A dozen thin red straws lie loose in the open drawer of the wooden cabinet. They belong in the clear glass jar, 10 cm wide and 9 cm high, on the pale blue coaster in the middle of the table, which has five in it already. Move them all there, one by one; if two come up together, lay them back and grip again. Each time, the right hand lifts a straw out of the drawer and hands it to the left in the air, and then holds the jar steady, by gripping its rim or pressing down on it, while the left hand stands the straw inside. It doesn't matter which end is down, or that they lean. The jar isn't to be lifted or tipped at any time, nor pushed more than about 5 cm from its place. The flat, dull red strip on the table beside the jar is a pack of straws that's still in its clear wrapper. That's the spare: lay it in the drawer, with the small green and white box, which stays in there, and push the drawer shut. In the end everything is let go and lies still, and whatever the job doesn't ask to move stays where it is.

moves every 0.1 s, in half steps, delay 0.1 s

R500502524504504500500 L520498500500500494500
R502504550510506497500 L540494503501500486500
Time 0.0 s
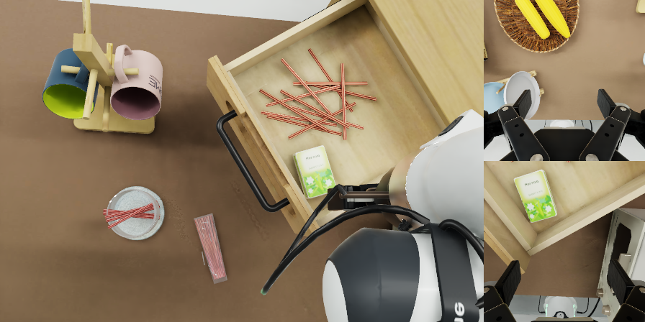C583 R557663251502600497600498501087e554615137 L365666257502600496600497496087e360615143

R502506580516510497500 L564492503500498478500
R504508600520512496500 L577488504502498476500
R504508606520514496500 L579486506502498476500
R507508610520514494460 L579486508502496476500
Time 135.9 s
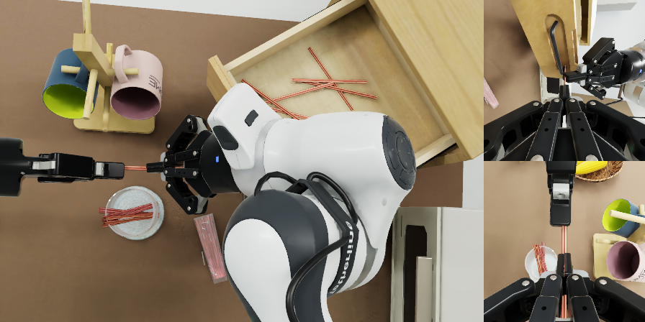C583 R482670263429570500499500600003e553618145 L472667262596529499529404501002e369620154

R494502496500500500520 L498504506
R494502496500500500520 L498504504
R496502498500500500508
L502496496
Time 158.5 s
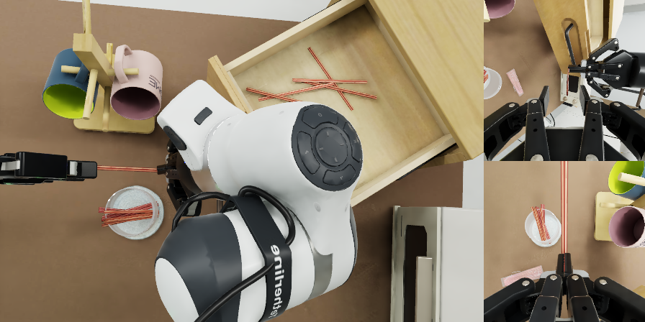C583 R486673262456590500500500600003e549619147 L463661261586551501551414501044e368617147

L498494504
L498496502
hold
hold
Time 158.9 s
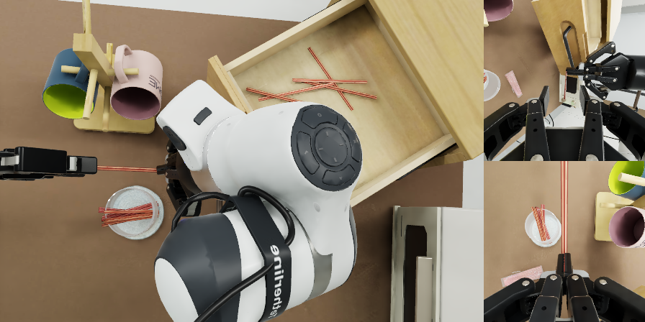C583 R486673262456590500500500600003e549619147 L463660262586550501550414501044e368617148

L500500496
L500500496
L500500496
L498500496
L498500496
L498500496
L498500496
L500500496
L500500496
L500500496
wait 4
L498500498500500500460
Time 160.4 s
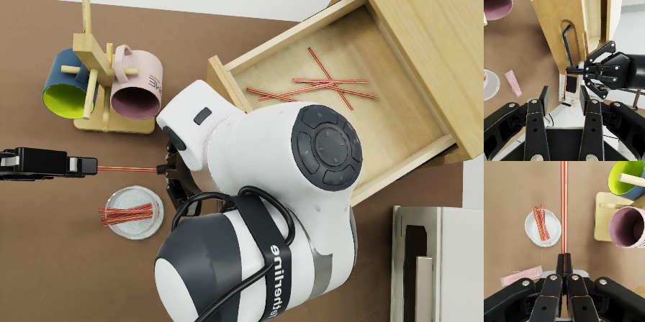C583 R486673262456590500499500600003e549619147 L463660262587550501550413501044e368617148

L498500498500500500460
L498500500500500500460
L498500500500500500471
L500500498500500500486
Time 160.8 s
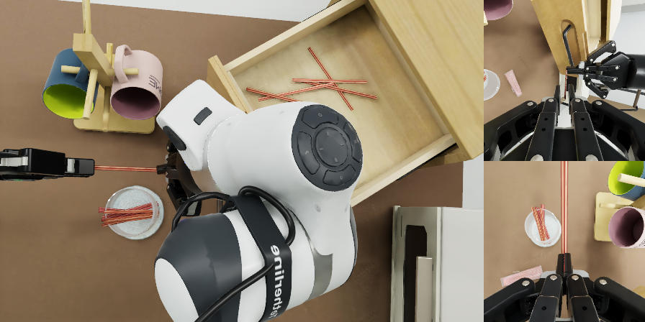C583 R486673262456590500499500600003e549619147 L463660262587550501550413501003e368617148

hold
hold
hold
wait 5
R500500500500500502520
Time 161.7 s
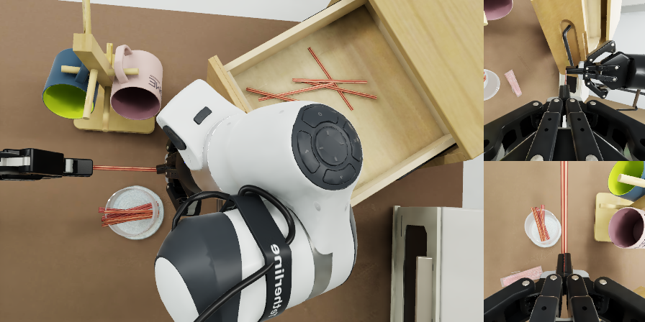C583 R485673262456590500499500600003e549619147 L463660262587550501550413501002e368617148

R500500500500500502520
R500500500500500500520
R502500500500498500508
hold
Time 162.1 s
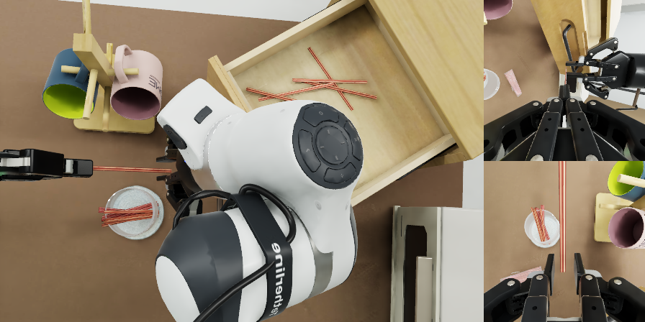C583 R485673263456590500499500600023e549619147 L463660262587550500550413501002e368617148

hold
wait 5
R500512494 L478512500500500506497
R497524490 L456522498501500510497
R493548483500500498500 L439544491501500518497
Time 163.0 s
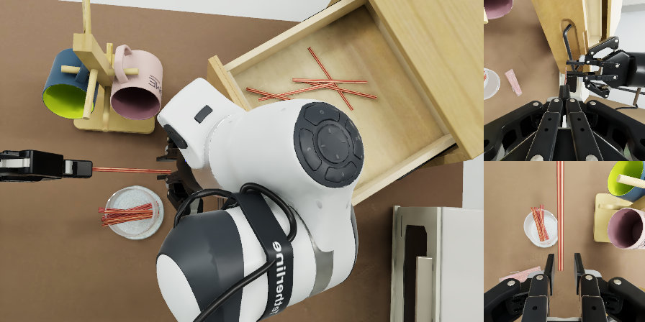C583 R486673263456590500498499600023e549619147 L462661261586550501550414501002e368617148

R488566477500502496500 L428562482502500522497
R486568477 L438560477502502522497
R484576471504502496500 L449568468502502522497
R483582465504502494500 L459576465504504524497
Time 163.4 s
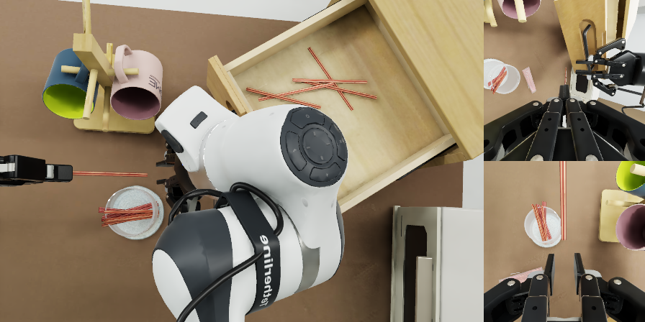C583 R484682261457590498498501600023e549619147 L453669259581558501558419503002e366616145

R485584461504502494500 L465580465504502524497
R484588455503502492500 L469584466506502524497
R486590453505502492500 L474586470506500526497
R486588451505502492500 L480584470508500525497
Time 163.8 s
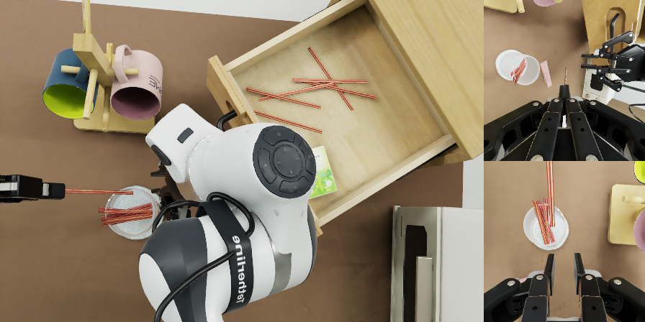C583 R481694258458591497498502600023e548619146 L449680254576565499565424504002e366615142

R488588449505502492500 L486580471508500523497
R488588447505502492500 L488574473508500521497
R490584449507502491500 L488568477508500521497
R495558460507502491500 L491546487507500517497
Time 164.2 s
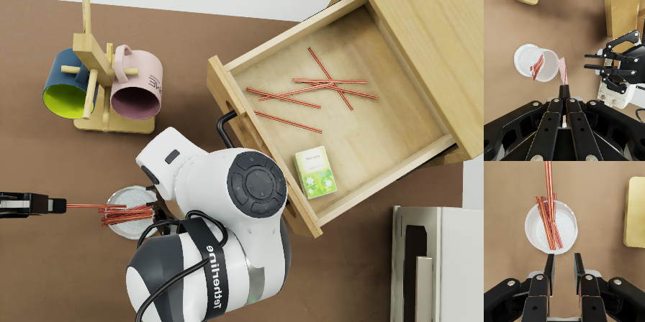C583 R478707253460592497498503600023e547619145 L447692249569573499573431503002e367614139

R499552466507502491500 L493534491507500513497
R502544474507502491500 L496526494507500511497
R504544478505502492500 L496524496507500511497
R504542480505500492500 L498522498507500511497
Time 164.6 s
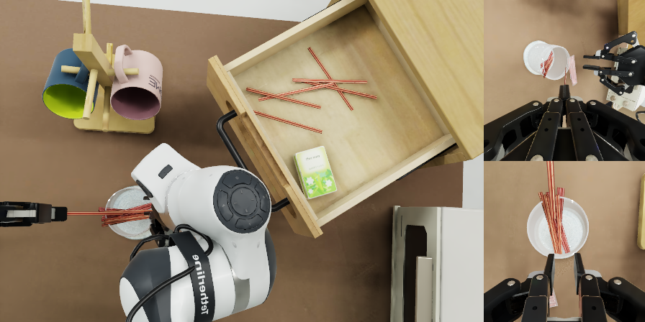C583 R477715249462592497498502600023e546619145 L445697246565576499576435503002e367614138

R505538484506500494500 L498518500507500509497
R503534488506500494500 L500510504507500507497
R501532492506500494500 L500506506504500506497
R502530494506500494500 L503502508506500506497
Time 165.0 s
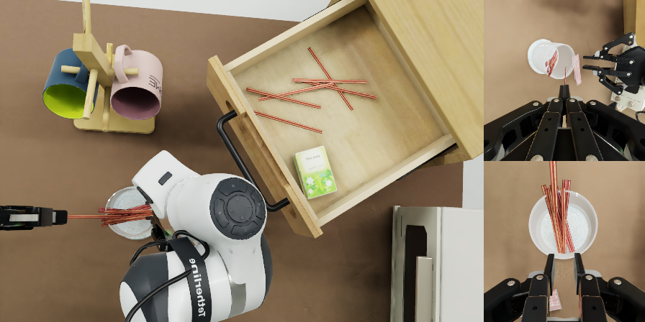C583 R477720248463593497499502600023e546619145 L445700245564577499577436502002e367614138

R500530494506500494500 L503502508506500506497
R500530496506500494500 L503502508506500506497
R500528496506502496500 L503502508506500506497
R500522496506502496500 L502500506504498504497
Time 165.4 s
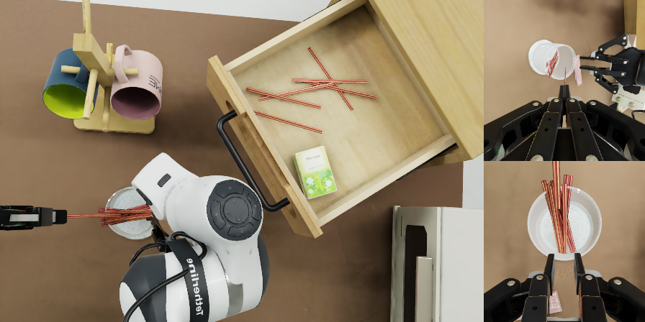C583 R477723247463593498498502600023e546619146 L445700246563578500578437501002e367614138

R502516496506502496500 L502500504
R502510496506500496500
R502508496506500496500
R502508496506500496500
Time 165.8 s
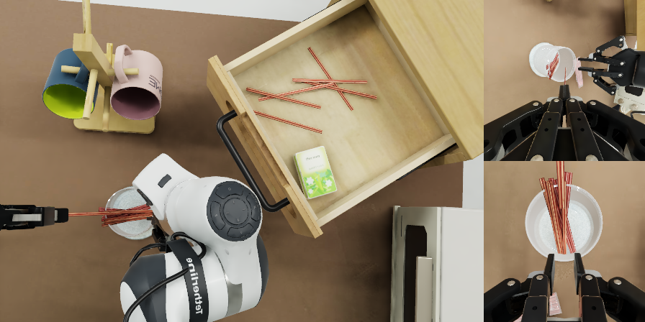C583 R477724247463593498499502600023e545619146 L445700246562579501579438500002e367614137

R500508496506500496500
R500506494
R502504494
R502500494
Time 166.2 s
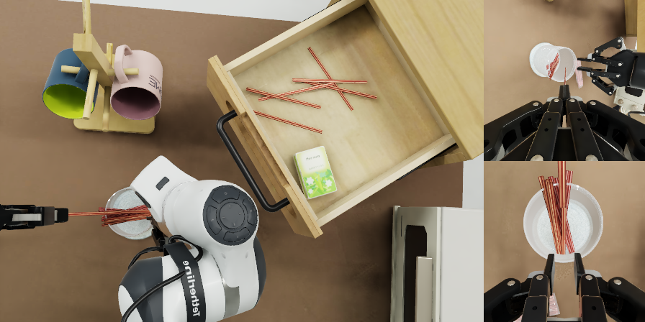C583 R477726247465594500498500600023e545619146 L445700246562579502579438501002e367614137

R504496496
R504494498
R502494498
R502496498
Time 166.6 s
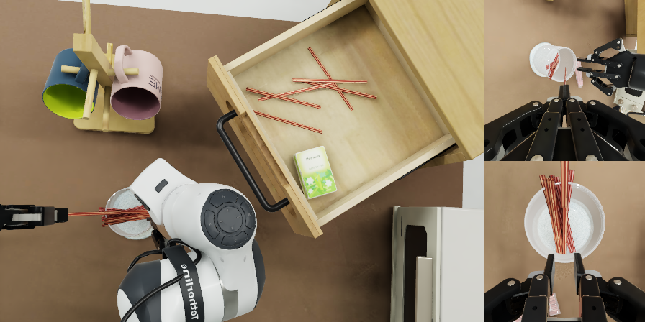C583 R477725247465594500498499600023e545619146 L445700246562579502579438501002e367614137

hold
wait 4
R502510498
R504520496
R506530494 L510516501
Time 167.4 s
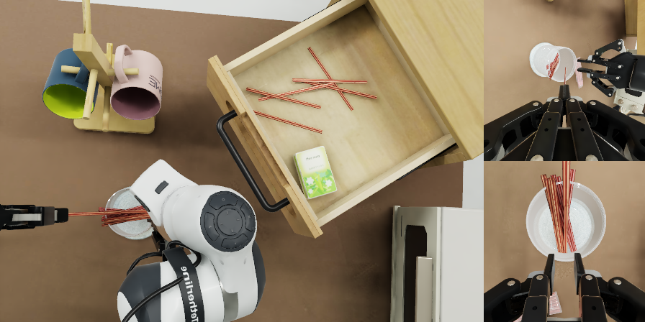C583 R477725246465594500499499600023e545619145 L445700246562579502579438501002e367614137

R506534496 L518534501
R504526498 L534558501
R500518502 L546576502
R498516500 L545570506
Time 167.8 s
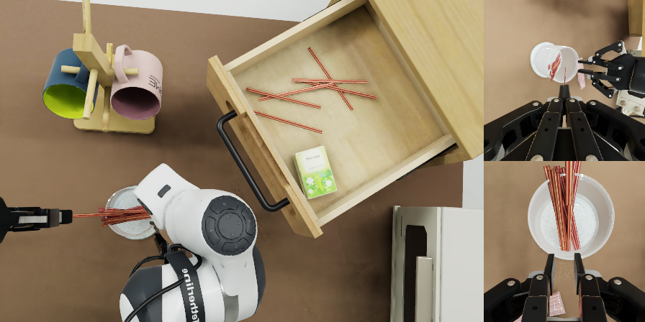C583 R478728245466594501499499600023e545619145 L447705245560580502580439501002e368614139

R498516500 L549574508
R498516500 L551576512
R498516500 L541558513
R498516500 L537550511500504496497
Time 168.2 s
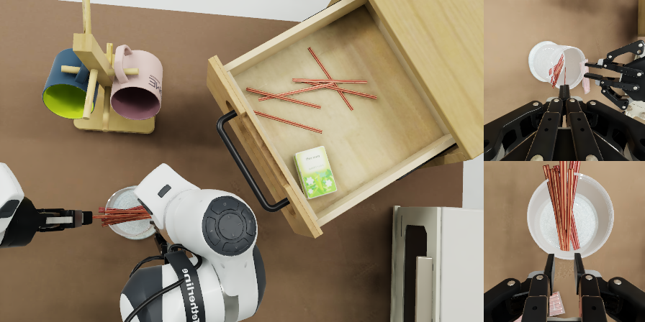C583 R478728246466594501500499600023e545619145 L453716245560580502580440503002e370616144

R498516500 L533544511502504496497
R498516500 L527528514502504494514
R498516500 L523518514502504494511
R498516498 L517508515502504494511
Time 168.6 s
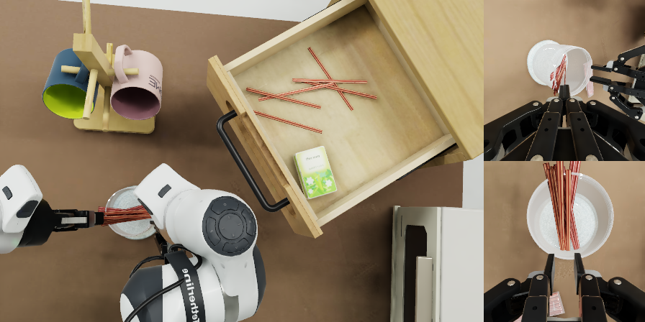C583 R478728246466594501500499600023e545619145 L455721244559581501580441503013e371617147

R498516498 L515502515504504494500
R498516498 L515502515504504494500
R498516498 L515502515502504494500
R498516498 L513504513502504494500
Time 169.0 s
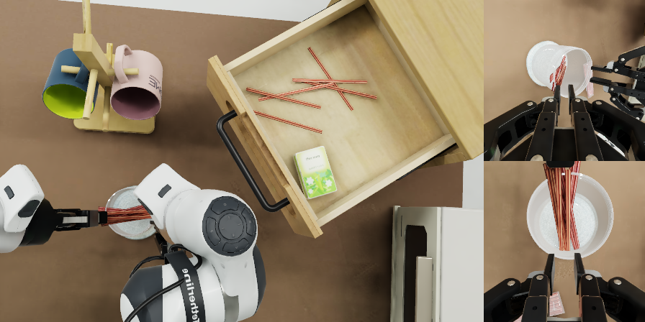C583 R478728246466594501500499600023e545619145 L456721245560580502580440502013e372618148

R498516498 L511504509
R498516498 L506502506
R498516498
R498516498 L490482499
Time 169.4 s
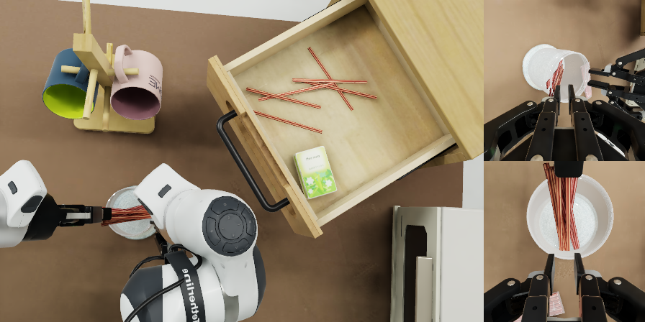C583 R478728246466594501500499600023e545619145 L457722247562579501579438501013e372619150

R498516498 L478464498
R500492500 L466436499500500496500
R504468502 L454412498497500490500
R512428505498500498500 L454392500497500486500
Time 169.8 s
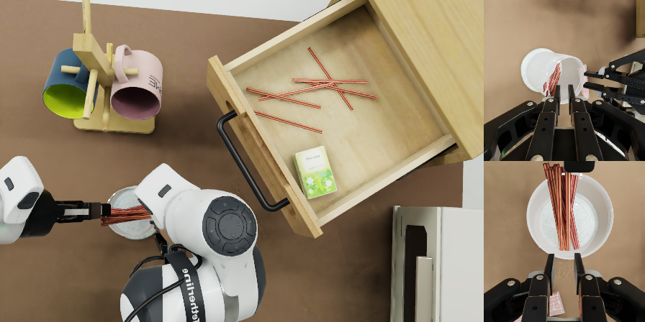C583 R478728246466594501500499600023e545618144 L456716249564577502577436500013e371618148

R521390508496502496500 L460382501497502482500
R529356512495504492500 L474382502497502482508
R537340515495508490500 L486384505497502482508
R541338517495508488500 L495388508497502482513
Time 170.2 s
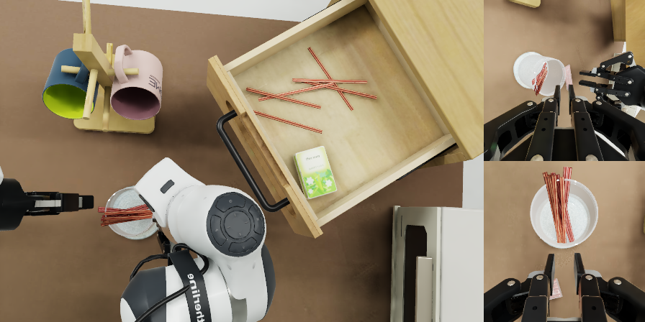C583 R481715247468595501501499600023e546616141 L453701252570572503572430500017e369616145

R546342518493508489500 L499390510497504482506
R548346520493510489507 L499390512494504480511
R548348524493510489507 L499390514494502480506
R552354528493510489507 L497390516494502480511
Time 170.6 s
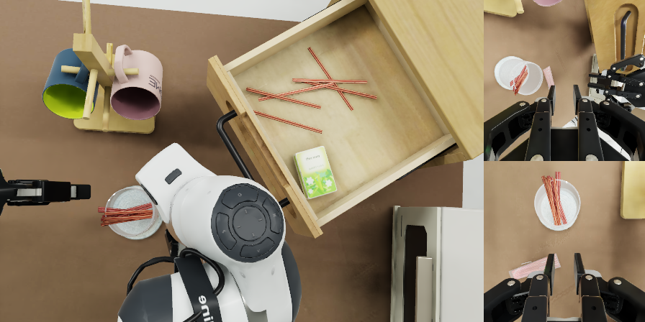C583 R488689250475597503507499600029e546614135 L455683256578563503563422499032e368616144

R557356532493508489500 L499392516495502482506
R573370540493508489500 L501394516493502483512
R586384551491510491500 L501396518493502483507
R591418559491508493500 L501416516491500487506
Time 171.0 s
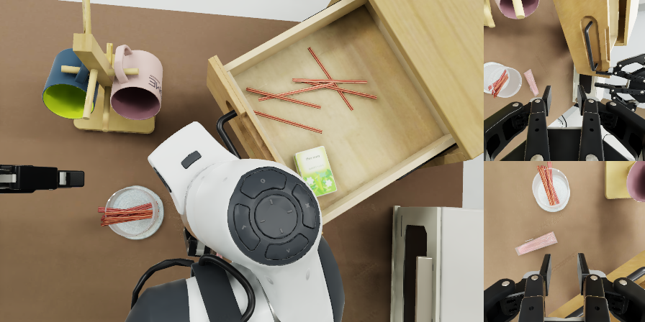C583 R499669253482598503512499599030e547615137 L457666260584555503555416497044e367616144

R589446561492508495500 L499438512491500489500
R583466562492506495500 L497452508489500493500
R554482546492502497500 L494472502490502495500
R553488542494502496500 L492484499490502499500
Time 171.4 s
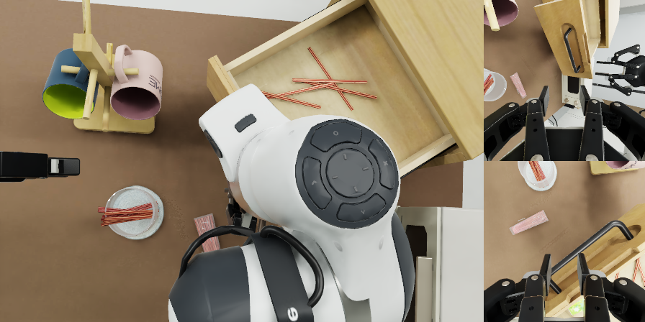C583 R511662259486599503516499599030e549617143 L458658262586550503550414497044e367616146

R562492543494502496500 L490492495490500499500
R578492546494502494500 L489496493490500501500
R561494535494500496500 L489498491490500501500
R561502539494500496500 L489498491490500501500
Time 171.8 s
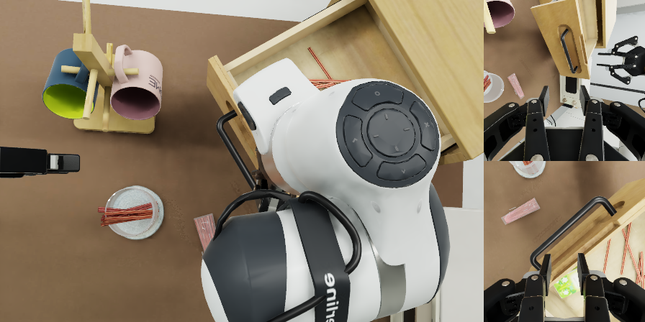C583 R520662265489599503520500598030e551620149 L458657263587549503549413497044e367617147

R566510543496498496500 L489498493492500501500
R576514548496498494500 L492498495
R557512538496498496500 L496500496
R551528538496498496500
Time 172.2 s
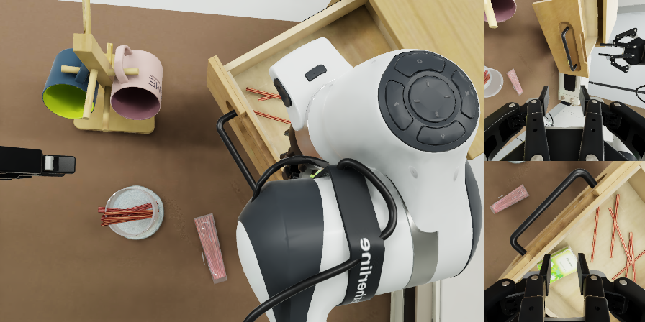C583 R530663271492600503523499597030e552623154 L457657262587549501549413500044e366617147

R545542541496498496500
R548556546496500494500
R536572547496500494500
R522582550498500494500
